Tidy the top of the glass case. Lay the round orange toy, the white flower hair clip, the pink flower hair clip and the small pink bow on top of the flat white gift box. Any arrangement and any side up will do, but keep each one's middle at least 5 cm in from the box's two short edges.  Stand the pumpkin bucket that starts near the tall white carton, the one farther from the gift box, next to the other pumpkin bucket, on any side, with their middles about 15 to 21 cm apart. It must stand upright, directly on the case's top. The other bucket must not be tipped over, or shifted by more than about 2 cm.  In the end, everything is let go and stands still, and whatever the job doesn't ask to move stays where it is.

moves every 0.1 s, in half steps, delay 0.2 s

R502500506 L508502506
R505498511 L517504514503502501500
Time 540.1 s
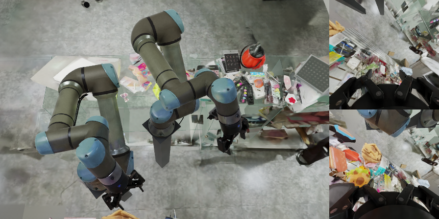C567 R465746258532588465576499566088 L564746307532588464573501568087

R511496528503500501500 L541508531508506504500
R517496541503500503500 L560512544510510505500
R520492559504498505500 L589518571513514507500
R523492568504498505500 L606522584515516508500
R524490578506498506500 L616526598518518509500
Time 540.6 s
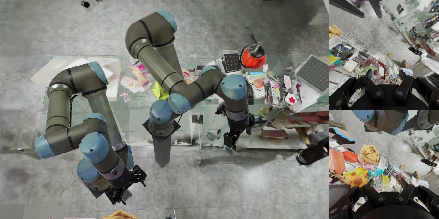C567 R467746263531589466575499566088 L572748314529590467576500565087

R526492582506500506500 L615530598518518509500
R522492592507498508500 L612534605516518510500
R520494598507498508500 L609536606518518509500
R514494613509498510500 L604540610518520511500
R510498620509498510500 L600544611518520511500
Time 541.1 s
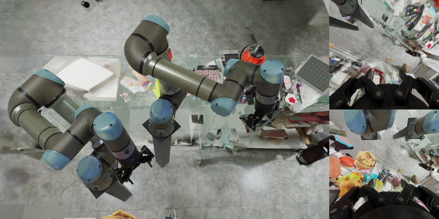C567 R473744285525592471574500567088 L601755339517596477585498552087

R497502637510498512500 L596548619518520511500
R487508647512496513500 L590552621519518509500
R468514652513498515500 L584554622519518509500
R454520648516496516500 L580558622518518509500
R438528645513496515500 L566552609516518510500
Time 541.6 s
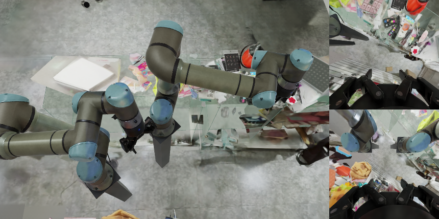C567 R472745316517597481573501568088 L622766366506599490592498538087

R431532641515496514500 L555548596513516508500
R426540638513498515500 L535532565510510505500
R427542636513498515500 L524522543508506504500
R427546636512498513500 L510508518
R427550634512498513500 L505504509
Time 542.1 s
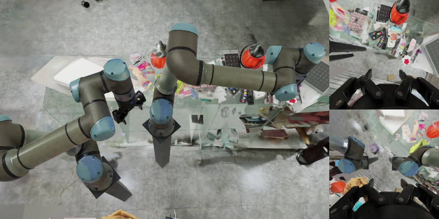C567 R458752345506599491571502570088 L633775384500600499596500528087

R424554633512498513500
R425556630510496512500
R425558630509496510500
R425560630510498512500
R423562629510498512500
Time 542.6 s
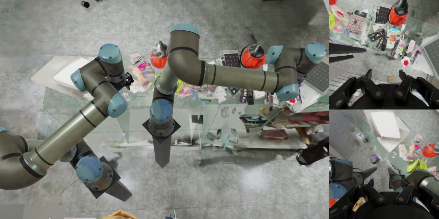C567 R441764376497600500569502572088 L634776386500600500596500528087

R424562626510498512500
R432554611509498510500
R442548596509498510500
R460532565506498506500
R472524544504498505500
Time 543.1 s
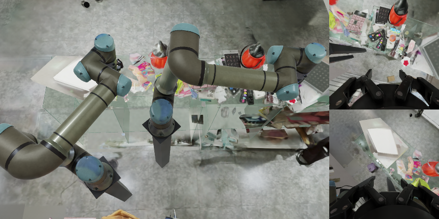C567 R424778406488599509568502573088 L634776386500600500596500528087

R489508518
R497502509
hold
hold
hold
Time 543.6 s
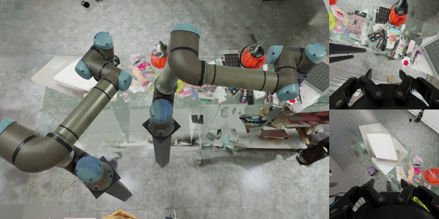C567 R420781412485598510567503574088 L634776386500600500596500528087

R503512503499502498500 L500502513499502498500
R508526504497504497500 L500502527499504498500
R518564509494508494500 L499506563499510498500
R525590513491510492500 L499506590499514496500
R534628516490514488468 L499512626500520494500
R539644519490516487468 L499514643500524492500
R537658518489518485470 L496518656500526494500
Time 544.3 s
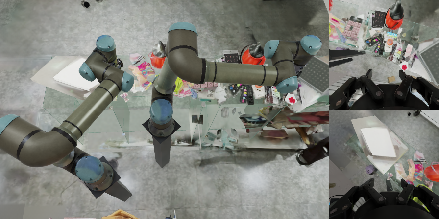C567 R425796414491599506572502570086 L634777402503600500598498519087

R530658516488516487486 L497516658500526494500
R519642509491510492500 L499514657500524494495
R513626507497504497500 L499514657500524492495
R504586501 L499520657500524492495
R502560499 L498524656500524494500
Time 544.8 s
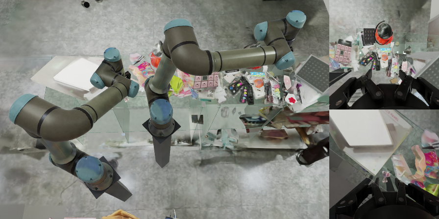C567 R431827418500600500579500562056 L633781435507600499600493501085

R501524497 L500534653500524494500
R501512497 L499542651500524494500
L498550628500516494500
L498552607501508497500
L500542567
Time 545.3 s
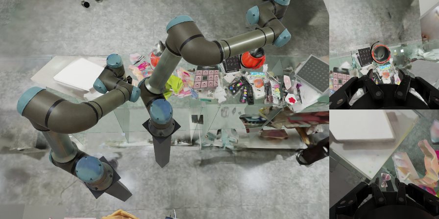C567 R431837418500600501579500562056 L633788470512599497598487482082

L500530546
L500514519
L500506508
hold
hold
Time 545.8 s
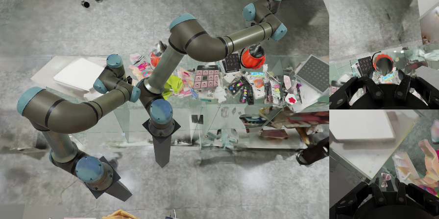C567 R431837418500600500579500562056 L633796483513599498597487480082

R500514500 L500510492500492500500
R500528500 L497522484500486500500
R500546500 L498546480500472500500
R500552500498500501500 L501558483499464498500
R500548500 L503560489499470498500
R500542500 L505552496500486500500
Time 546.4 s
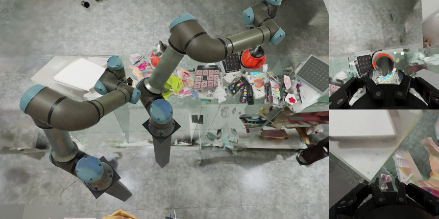C567 R431842418500600501579500562056 L633802481513599499599487492082

R500524500 L504540501
R499512498 L504536499
L501520497
R499500498 L501512497
R500498500500500500460 L500506500500500500460
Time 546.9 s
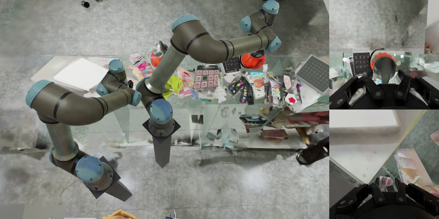C567 R432849418500600500579500562056 L634812480514599500599486501082

R500500500500500500460 L500504500500500500460
R500500500500500500460 L498504501500500500460
R500500500500500500460 L498502501500500500460
R500500500500500500460 L498502501500500500460
R500500500500500500460 L497502499498500501460
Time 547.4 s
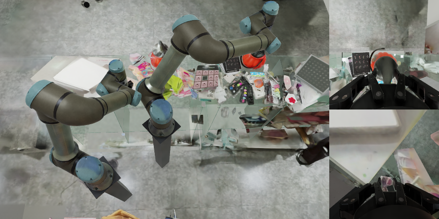C567 R432849418500600500579500562042 L634813480514599501599486501060

L497502499498500501460
hold
R500492500 L498494501
R500484500 L498488501
R501462502 L498476501
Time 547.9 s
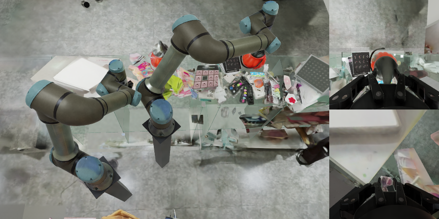C567 R431849417500600500579500562042 L634813480514599500599486501060

R501446502 L501466502
R501450502 L503448501
R501464502 L503440501
R501484502 L500446500
R501490502 L500460500
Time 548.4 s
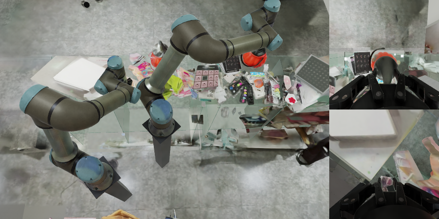C567 R431840417500600500579501562042 L634806480513599499599487501060

L500478500
L503486501
L500492500
L500492500
L500494500
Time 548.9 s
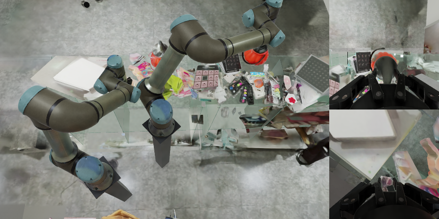C567 R431839417500600500579500562042 L634801480513599500599487501060

L500494500
L500496500
hold
hold
hold
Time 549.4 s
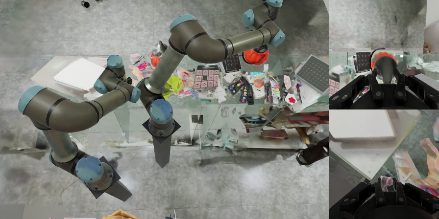C567 R432839417500600500579500562042 L634801480514599500599486501060

R495490504500498500490 L494496500502498499490
R490478507500496500490 L487492500
R474450517500488500490 L466484500500496500490
R458430521500482500490 L454480500500496500490
R429420533500474500490 L426476498501494502490
R409424537500470500490 L411476498501492502490
R381448541500468500490 L381482502500490500490
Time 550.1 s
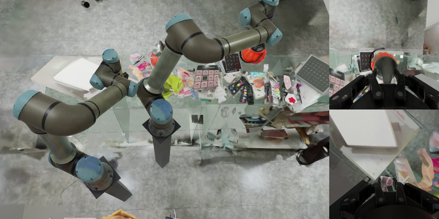C567 R426829421500600500573500568042 L627797480514599501599486504060

R366468542500468500490 L366488502500488500490
R354488541500470500490 L349498501500488500490
R354494543499470498490 L346502502500488500490
R354498541499470498490 L340506504500488500490
R354498541500470500490 L344504503500488500490
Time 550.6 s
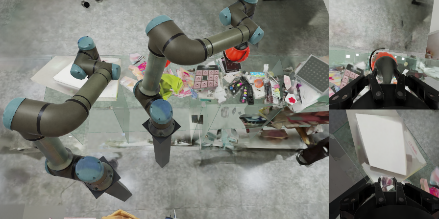C567 R397819430500600500554500584042 L598794480513599502598486512060

R352498542498470501490 L342504503500486500490
R352498542498470501490 L342506503500486500490
R361502539498472501490 L346506502500488500490
R373504536500474500490 L350506503501488502490
R406520527500480500490 L366504502500490500490
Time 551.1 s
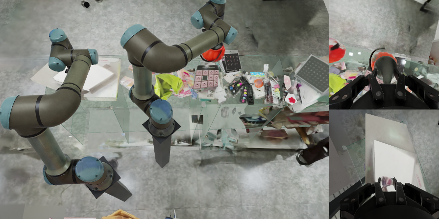C567 R363818440500600500533500594042 L562795481513599504597486522060

R433532519500486500490 L379506502500490500490
R471552507500494500490 L408514501500492500490
R485560505 L425520500500494500490
R497560499 L454532500
R499550498 L468538499
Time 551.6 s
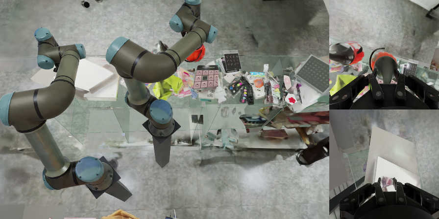C567 R346825445500600500521500598042 L533797482513599505594486530060

R501536497 L490548501
R499530498 L496556499
R499520498 L502552499
R499514498 L499546498
R501508497498498501518 L500532500
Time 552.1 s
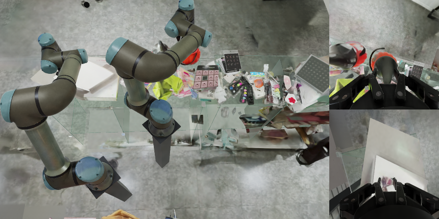C567 R346833445500600500521500598042 L529806482513599505594486530060

R501508497498498501518 L499526498
R501506497498500501518 L499516498
R499504498500500500512 L499512498
R499504498 L499508498501498502528
R499504498 L502506499501498502528
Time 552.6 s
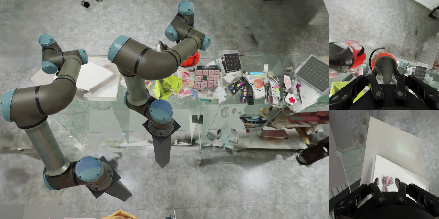C567 R346834445500600500521500598059 L529811482513599505594486530059

L499504498498500501528
L500502500498500501522
L500502500498500501510
hold
hold
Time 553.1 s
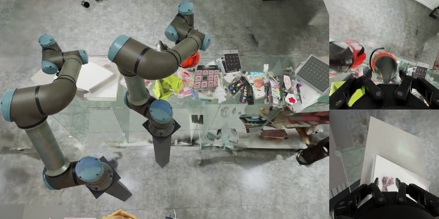C567 R346834445500600500520500598059 L529812482512599505594487531087

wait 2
R500488500 L499488498
R500474500 L499474498
R500436500 L499440498
R501408502 L497416499
R493396485500498500500 L512412490
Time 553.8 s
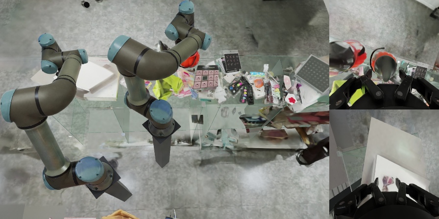C567 R346830445500600499520501598059 L529808481512599504594487531087

R487404471500492500500 L524426484
R472418436500480500500 L555454468501494497500
R461430414503468501500 L575472460501488497500
R450438386502460499500 L608492443501484497500
R446438374502456499500 L625498436501484497500
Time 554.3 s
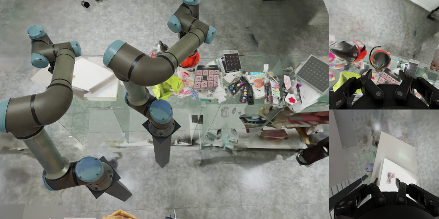C567 R343812437500600499513501599059 L535794478513599505593486533087

R444436367500456500529 L637502428501482497500
R444438367500454500529 L637502428501482497500
R442438369500456500527 L639502429501482497500
R442438367500454500514 L639502429501484497500
R444438369500456500500 L640504431502484499492
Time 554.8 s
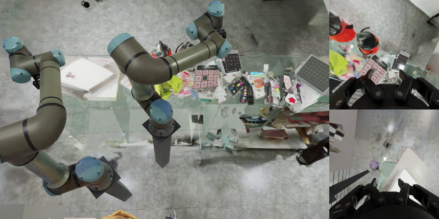C567 R329797405501600500474500597086 L567794461514599508587484546087

R444438367500454500500 L639506429502486499492
R451446383500462500500 L640512431502484499492
R458452398501466502500 L640516431501484497500
R471468434501478502500 L639526436501480497500
R480478456501484502500 L640532438501480497500
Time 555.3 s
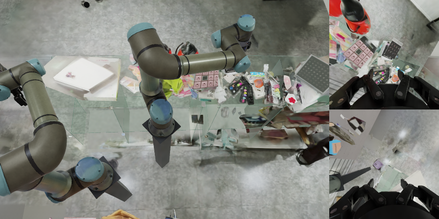C567 R318785379501600500447501585088 L597795446514599511581483556079

R492490482500494500500 L626546448501476497500
R498492492 L613556459501476497500
R500496500 L595586475501480497500
L589608483501484497500
L563616495500492500500
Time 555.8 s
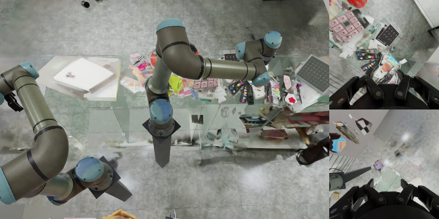C567 R314782371500600500439500579088 L626805434514598514570481569079

L544606501
L521576506
L511552507
L501522504
L501510502
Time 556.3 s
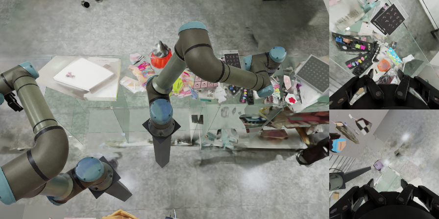C567 R314781371500600500439500579088 L638828433513598515566480572079

hold
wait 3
L499512503
L497522505
L499538509500498500500
L501544510
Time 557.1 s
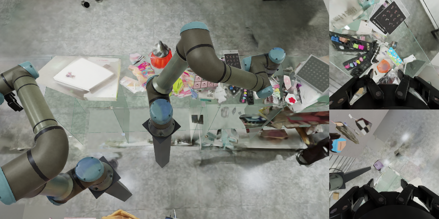C567 R314781371500600500439500579088 L638830434513598515566480572079

L503548510
L502544508
L502536506
L502528506
L501516504
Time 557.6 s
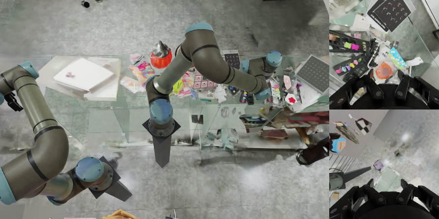C567 R314781371500600500439500579088 L639839436513598515566480573079

L501510502
L500504500500500500460
L500504500500500500460
L498502501500500500460
L498502501500500500460
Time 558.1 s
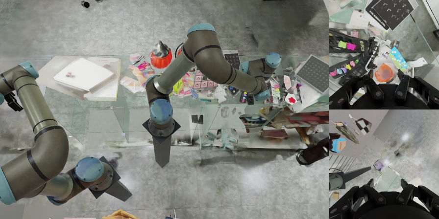C567 R314781371500600500439500579088 L639843436513598515566480573074

L498500501500500500460
L498500501500500500460
L494494500
L492488500
L489472499
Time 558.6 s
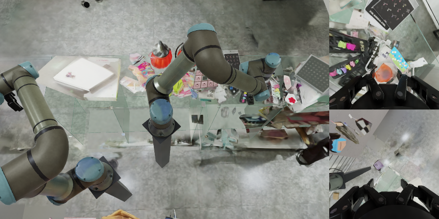C567 R314781371500600500439500579088 L639843436513598515566480573070

L491462499
L486444496
L481432493
L483438493
L487454493
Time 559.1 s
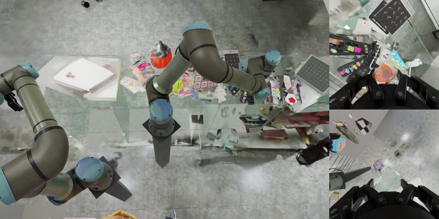C567 R314781371500600500439500579088 L635833436513598515566481573070

L494478495
L497488497
hold
hold
hold
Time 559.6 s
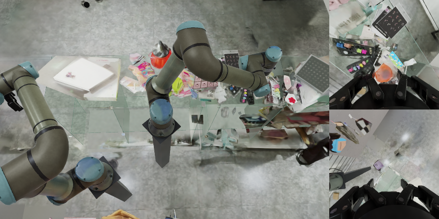C567 R314781371500600500439500579088 L634828435513598515566480573070

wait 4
L496488501
L490474503
L473442506
L457416509
L430392518
L409386524
L385396534499486498490
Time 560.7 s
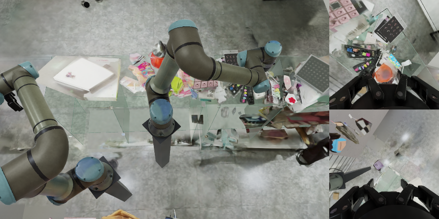C567 R314781371500600500439500579088 L626814436513598515566480573070

L373410537499470498490
L359436546500458500490
L355452552501460502490
L350466551500458500490
L350468549502456499490
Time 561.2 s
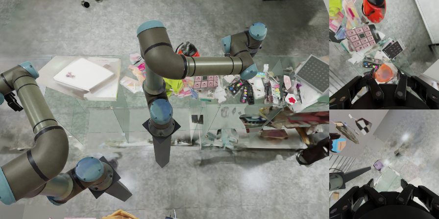C567 R314781371500600500439500579088 L600796444511598517551480583070

L346474544502454499490
L343478541500456500490
L341482533500458500490
L341484529500458500490
L342488524500460500490
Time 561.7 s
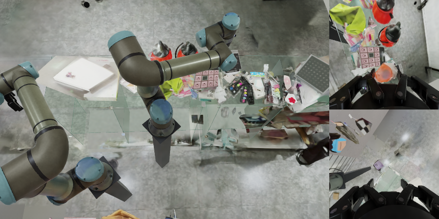C567 R314781371500600500439500579088 L561789455504598520517480597070

L341490522500462500490
L340492518500464500490
L339494515500464500490
L338496513500466500490
L337498509500468500490
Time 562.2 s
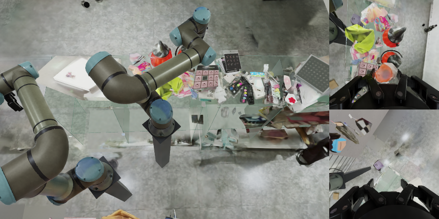C567 R314781371500600500439500579088 L524786460497598521487479597069

L339500506498468501490
L338502504498466501490
L338504504500466500490
L338506504500466500490
L338510504500464500490
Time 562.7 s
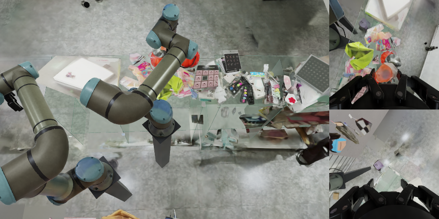C567 R314781371500600500439500579088 L491786461492598519464480591069

L340514504500464500490
L340518504500462500490
L340522504500462500490
L342528503499460498490
L344530503500462500490
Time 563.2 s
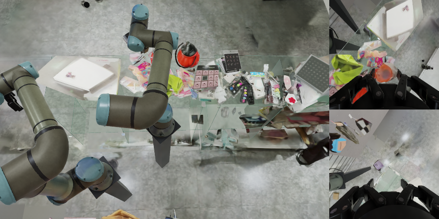C567 R314781371500600500439500579088 L453789462487598516439479577069

L344536503500460500490
L343540501500458500490
L343548499500456500490
L346554498500458500490
L349558499500460500490
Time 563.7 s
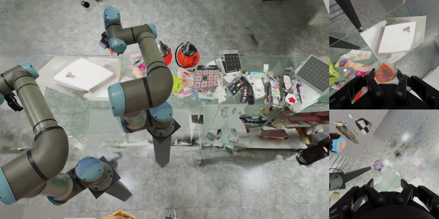C567 R314781371500600500439500579088 L414798462482598511416479550069

L349560499499460498490
L351560498499462498490
L350562496500462500490
L377562496500468500490
L401566497500472500490
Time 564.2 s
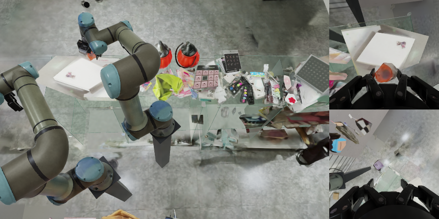C567 R314781371500600500439500579088 L379811462481598505405480522069

L448570500500486500490
L473574500
L496564499
L497554499
L499538498
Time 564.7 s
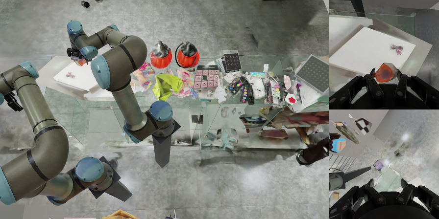C567 R314781371500600500439500579088 L367827462480598503403479510069

L499530498
L499518498
L499512498
L499508498498500501518
L497506499498500501518
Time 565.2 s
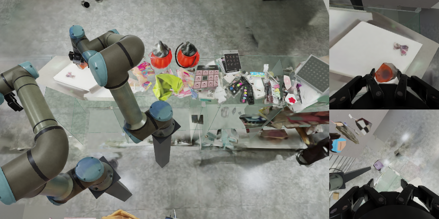C567 R314781371500600500439500579088 L367832462480598503403479511069

L498504501499500498518
L500504500499500498514
hold
hold
hold
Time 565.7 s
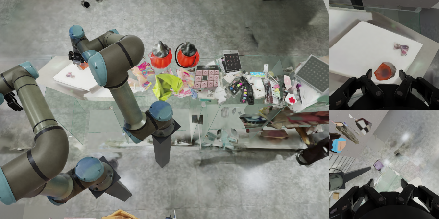C567 R314781371500600500439500579088 L366833462480598502403480511087

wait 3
L500486500
L502472499
L504434501
L509406501
L528396504504500499500
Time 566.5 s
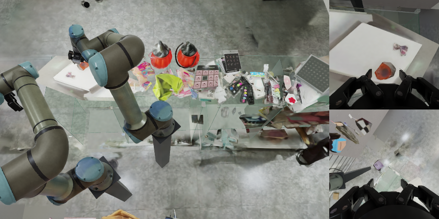C567 R314781371500600500439500579088 L367829461480598502403480511087

L549406502
L589424502510500497500
L616438502512500498500
L641446502514500498500
L648444504514500498500
